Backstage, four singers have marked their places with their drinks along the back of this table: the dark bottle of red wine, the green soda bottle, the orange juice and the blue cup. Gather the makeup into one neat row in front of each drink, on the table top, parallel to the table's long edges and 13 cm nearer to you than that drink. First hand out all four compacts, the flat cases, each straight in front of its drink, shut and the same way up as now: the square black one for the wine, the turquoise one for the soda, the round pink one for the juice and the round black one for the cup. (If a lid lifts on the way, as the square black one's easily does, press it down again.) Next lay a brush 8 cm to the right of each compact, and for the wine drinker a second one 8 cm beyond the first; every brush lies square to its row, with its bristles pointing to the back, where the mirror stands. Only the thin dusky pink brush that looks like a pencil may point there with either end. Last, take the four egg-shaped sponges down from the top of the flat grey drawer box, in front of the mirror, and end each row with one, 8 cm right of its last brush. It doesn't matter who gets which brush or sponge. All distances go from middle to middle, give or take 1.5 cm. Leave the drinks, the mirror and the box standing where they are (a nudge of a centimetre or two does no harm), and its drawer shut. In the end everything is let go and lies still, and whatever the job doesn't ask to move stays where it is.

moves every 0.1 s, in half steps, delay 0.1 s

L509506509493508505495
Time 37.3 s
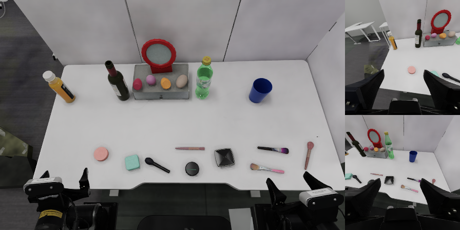C564 R571655276483547587599506516099 L416658283482551584598520509099

L516512518485516508495
L543532543466544518492
L568548564448566524492
L591570574439590527492
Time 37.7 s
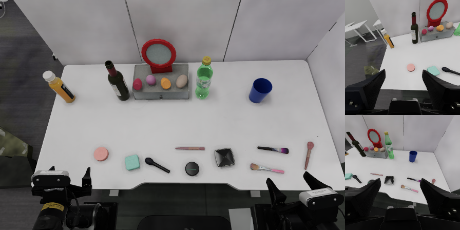C564 R571655276483547587599506516099 L419661286488561578596527493091

L602584577437602526492
L608602566442608517492
L610612560445610511492
L599618541454600501495
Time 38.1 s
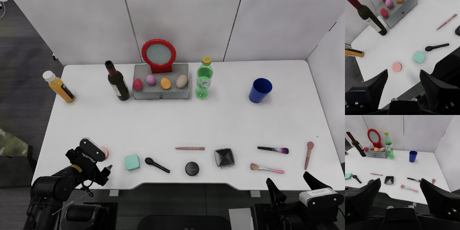C564 R571655276483547587599506516099 L435678297514588546570524432079

L588622528459590497500
L562592515471564495500
L543564509483544496500
L525530507494522497500
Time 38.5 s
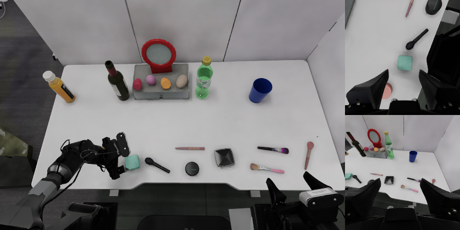C564 R571655276483547587599506516099 L447697300528595512530503405076

L515512506498510496500
L509502507
L507500505
L505500505
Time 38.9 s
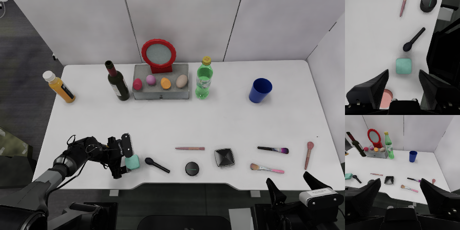C564 R571655276483547587599506516099 L449700300530595508523501403076

L505500505
L504500504
hold
hold
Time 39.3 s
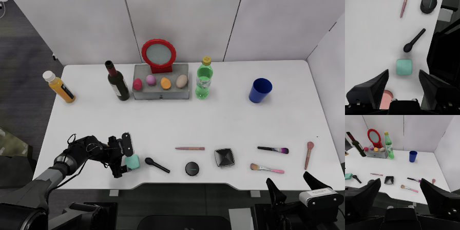C564 R571655276483547587599506516099 L450700301531595508523500403076

hold
hold
L502510500
L506520497
L508546497
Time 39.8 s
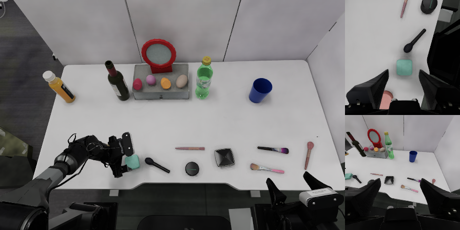C564 R571655276483547587599506516099 L450700301531595508523500403076

L509570495
L507572493
L504562496
L501536494500500502495
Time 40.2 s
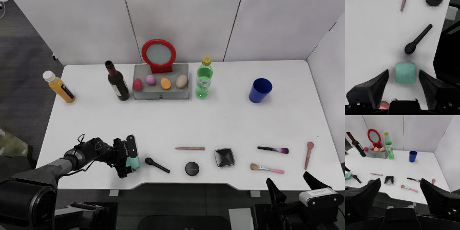C564 R571655276483547587599506516099 L452710302531595508524501403076

L499518490500500502495
L499508488498500500492
L498506486496500500492
L498506486496500500492
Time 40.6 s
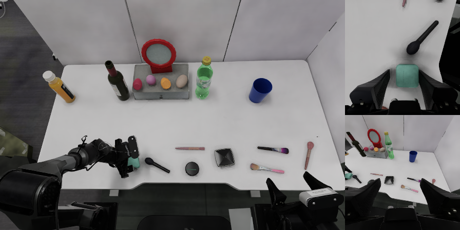C564 R571655276483547587599506516099 L452712303531595510524502403069

L498506486496500500492
L499506488496502500492
L499504492498500500492
L498492496498500500492
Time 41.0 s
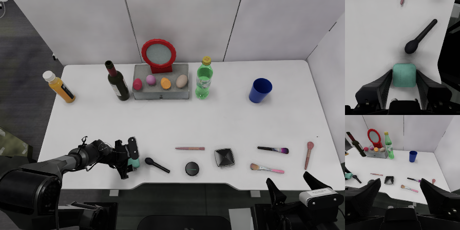C564 R571655276483547587599506516099 L452713302531595509524501403055

L498480496500500500492
L496456496500500500492
L494434499500502500495
L494438503500500500495
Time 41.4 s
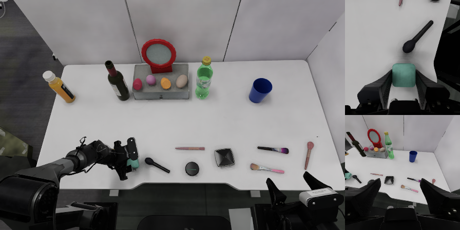C564 R571655276483547587599506516099 L451710300531595508524500403053

L495448505502500500506
L497468506
L499478508
L499484510
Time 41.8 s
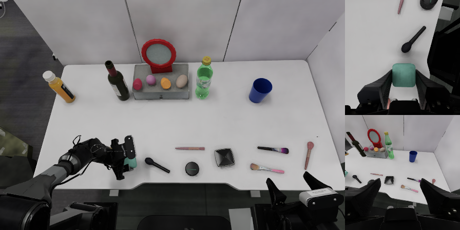C564 R571655276483547587599506516099 L451704299530595506523499403053

L499486512
L499488512
L499488512
L499490508
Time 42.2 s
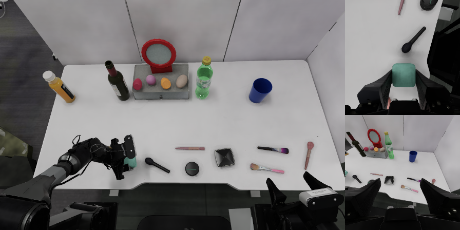C564 R571655276483547587599506516099 L451703300531595507523500403053

L498494504
hold
hold
hold
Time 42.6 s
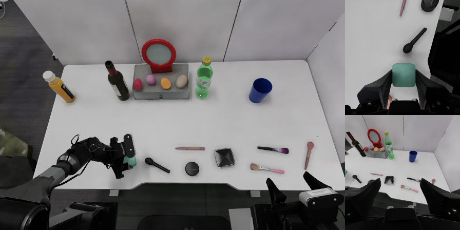C564 R571655276483547587599506516099 L451702301531595508523501403053

R495498509496494498495 L513500509496504500500
R490496519490488499495 L528500517494510501500
R466494552475474495492 L569502538488520501500
R445490581467462492492 L601504554482530502500
R422504594464454488492 L629504569482530502500
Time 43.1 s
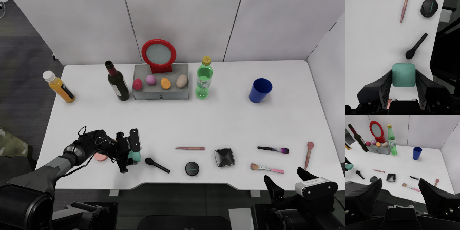C564 R568657281476557579597507524090 L457701306531595503516498401053

R430506571479462490492 L590506544486520502500
R412520573478462486492 L596508545488518503500
R395540569476462481493 L611508555490518503500
R371562568473454477500 L637508572494518503500
